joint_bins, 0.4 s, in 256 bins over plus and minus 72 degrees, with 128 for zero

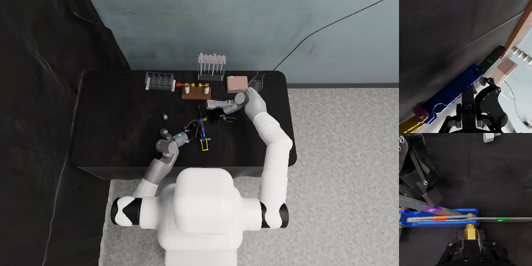R joints 76 17 -116 -36 61 -15 63, 502 -38 23, -13 70 -70, 99 17 -1, 21. L joints -1 11 22 -107 -128 -9 48, 432 4 63, 59 -58 -57, 76 14 64, 22. Camera -6 10 1245, 33 -1 -94, 2 -100 1

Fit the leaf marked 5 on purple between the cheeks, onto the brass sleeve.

128 128 128 128 128 128 128 0 128 128 128 128 128 128 128 0
